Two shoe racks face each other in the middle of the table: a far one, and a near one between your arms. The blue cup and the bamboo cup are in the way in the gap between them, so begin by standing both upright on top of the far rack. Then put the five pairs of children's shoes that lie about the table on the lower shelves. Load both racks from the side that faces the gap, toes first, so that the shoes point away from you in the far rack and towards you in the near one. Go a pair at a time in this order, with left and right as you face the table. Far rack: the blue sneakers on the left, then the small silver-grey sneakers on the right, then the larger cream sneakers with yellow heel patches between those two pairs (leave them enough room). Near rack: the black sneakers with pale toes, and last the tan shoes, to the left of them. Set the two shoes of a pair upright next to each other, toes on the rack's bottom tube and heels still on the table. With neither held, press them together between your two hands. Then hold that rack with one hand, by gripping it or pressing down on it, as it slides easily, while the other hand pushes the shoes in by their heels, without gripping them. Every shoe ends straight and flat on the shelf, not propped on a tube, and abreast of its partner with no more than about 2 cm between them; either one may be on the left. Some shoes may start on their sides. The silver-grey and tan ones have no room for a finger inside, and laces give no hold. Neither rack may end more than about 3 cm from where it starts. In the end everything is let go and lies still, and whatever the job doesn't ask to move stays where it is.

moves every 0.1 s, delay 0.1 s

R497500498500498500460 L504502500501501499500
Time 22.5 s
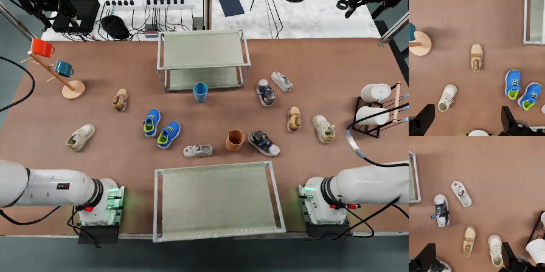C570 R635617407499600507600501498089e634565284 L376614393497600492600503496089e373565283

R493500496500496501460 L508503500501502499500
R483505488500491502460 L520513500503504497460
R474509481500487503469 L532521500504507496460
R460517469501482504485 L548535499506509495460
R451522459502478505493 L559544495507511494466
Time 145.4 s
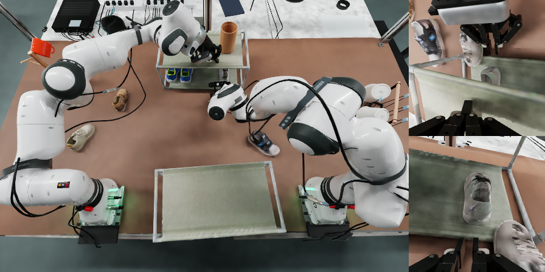C570 R522727408514562577598478500015e575604303 L514685424551585511414550505000e388624340

R513483420 L500510499
R521479427499501506500 L500510499
R528476433497501511500 L500510499
R542479447495502516500 L500510499
R551484457492502519500 L500510499
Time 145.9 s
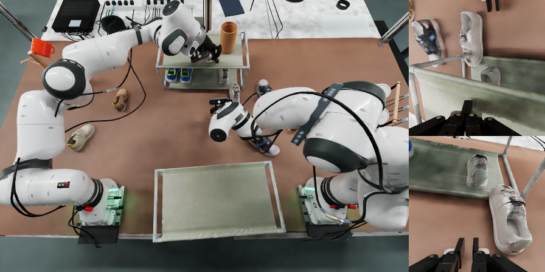C570 R523726383511563577599483500015e577593292 L514685424551585511414550505000e388624340

R553495471493503516500 L500510499
R551504481494503512500 L500510499
R539507488496503507500e519487504 L500510499
R526509491497502505500e511493505 L500510499
R515504492498501503500 L500510499
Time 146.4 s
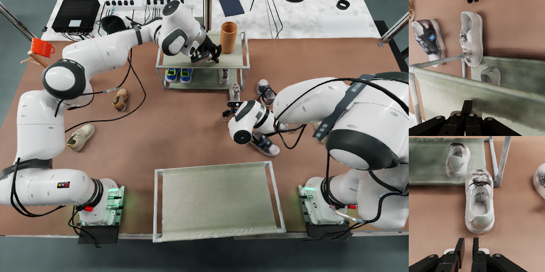C570 R537727378503568573600497499015e585585292 L514685424551585511414550505000e388624340

R508500491499501503500 L500510499
R506498490499501503500 L500510499
R505498490499501503500 L500510499
R506498491 L500510499
R506498491 L500510499
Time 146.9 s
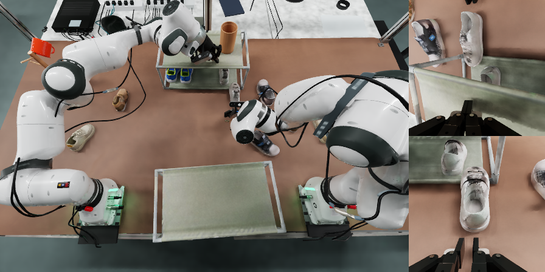C570 R539728377502569572600498499015e586585293 L514685424551585511414550505000e388624340

R506497492 L500510499
R504495494 L500510499
R502494496 L500510499
R501493498 L500510499
R500495499 L500510499
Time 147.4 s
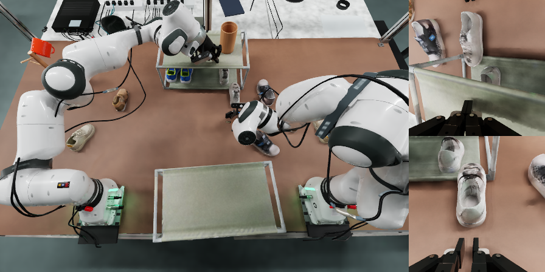C570 R540728375501570572600500498015e587584293 L514685424551585511414550505000e388624340

R500498500 L500510499
L500510499
L500510499
R500502501 L500510499
R500502501 L500510499
R500502501 L500510499
R500502501 L500510499
R500502501 L500510499
R500502501 L500510499
R500502501 L500510499
R500504504 L500510499
R501505507 L500510499
R501508512 L500510499
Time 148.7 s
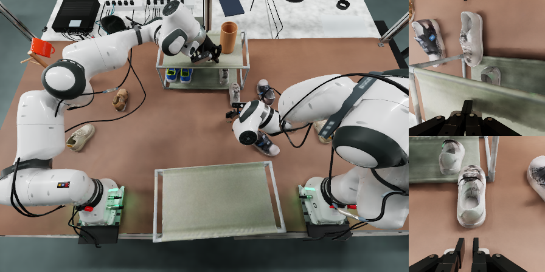C570 R540727375501570572600500498015e588584293 L514685424551585511414550505000e388624340

R501511516 L500510499
R499512520 L500510499
R497511522 L500510499
R496509524 L500510499
R495506525 L500510499
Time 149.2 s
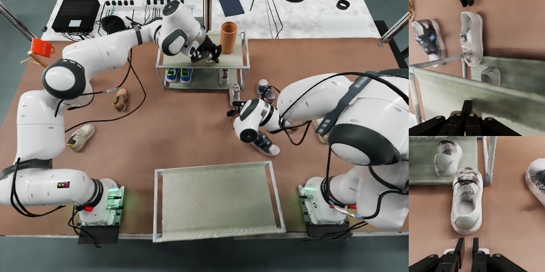C570 R542729380502569572600499498015e587585294 L514685424551585511414550505000e388624340

R494504525500500501500 L500510499
R494502525e500509516 L500510499
R494502525501499500500e501509517 L500510499
R494502525 L500510499
R495502525 L500510499
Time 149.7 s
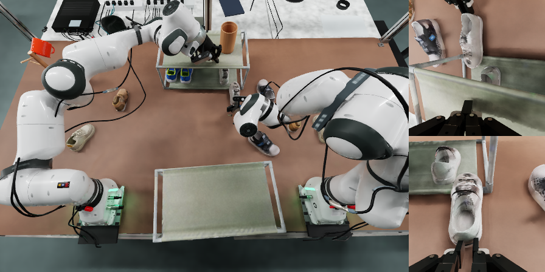C570 R542728386501569573600501498015e587586297 L514685424551585511414550505000e388624340

R495502525 L500510499
R494504519 L500510499
R493504513 L500510499
R493505509 L500510499
R494505508 L500510499
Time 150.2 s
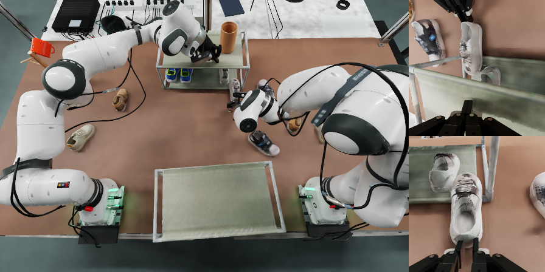C570 R542727390502568573600500497015e587587299 L514685424551585511414550505000e388624340

R494505508 L500510499
R494505508 L500510499
R495505507 L500510499
R496505505 L500510499
R498503503 L500510499
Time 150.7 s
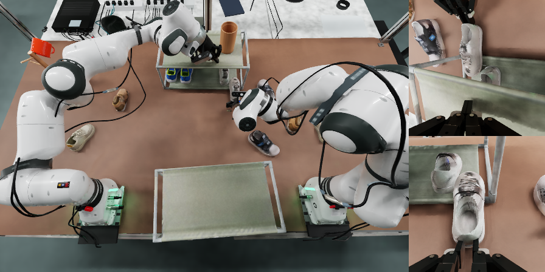C570 R541728392501568573600500498015e587588300 L514685424551585511414550505000e388624340

L500510499
L500510499
R500498498 L500510499
R501498497 L500510499
R501498497 L500510499
R501498497 L500510499
R501498497 L499510499
R501498498 L500510499
R501498498 L499510499
R501498498 L499510499
R501496501501501500500 L499510499
R501495505 L499510499
R501491509 L499510499
R501487514502500500500 L499510499
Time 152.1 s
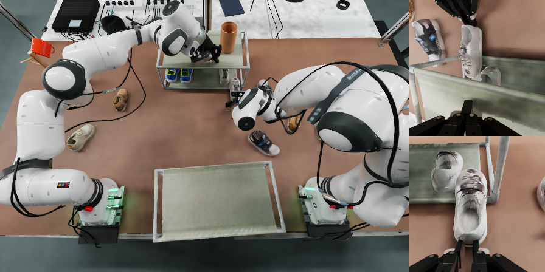C570 R541729393501568573600500499015e587589302 L514685424551585511414550505000e388624340

R501486519 L499510499
R501487522 L499510499
R501491525502500500500 L499510499
R501495525 L499510499
R502500526502500500500 L499510499
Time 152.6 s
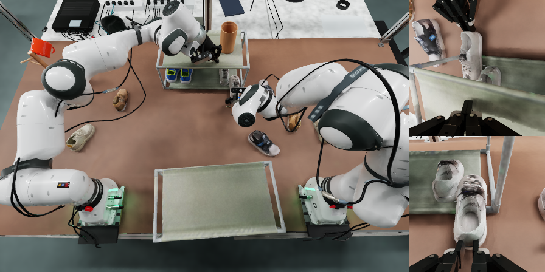C570 R540725398501567574600500499015e587589303 L514685424551585511414550505000e388624340

R502504526 L499510499
R502507524502500498500 L499510499
R501509522502500496500 L499510499
R500509517502500496500e495513511 L499510499
R500509513501500497500e496511509 L499510499
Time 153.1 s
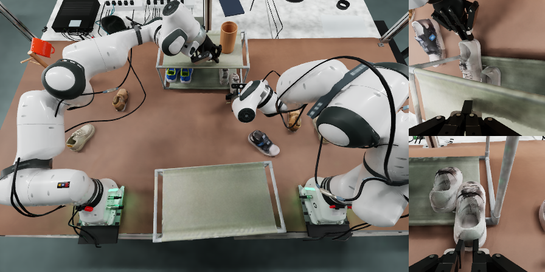C570 R541724403502566575600499499015e588590304 L514685424551585512414551505000e388624340

R499508510 L499510499
R499506508 L499510499
R499506507 L499510499
R499506507 L499510499
R499506507 L499510499
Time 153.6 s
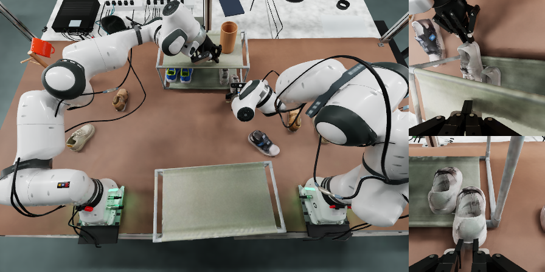C570 R541725405502566575600497499015e587591305 L514685424551585512414551505000e388624340

R499505505 L499510499
R500503503 L499510499
L499510499
L499510499
R500498499 L499510499
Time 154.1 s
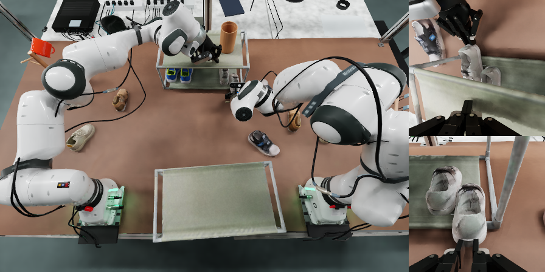C570 R541727406503566575600497499015e586593307 L514685424551585512414551505000e388624340

R500498499 L499510499
R500498499 L499510499
R500498499 L499510499
R500498499 L499510499
R500498499 L499510499
R500498499 L499510499
R500498499 L499510499
R498498501500500499500 L499510499
R496498503500500497500 L499510499
R496498508501499492500 L499510499
R497497512501499488500 L499510499
R498499516502499484500 L499510499
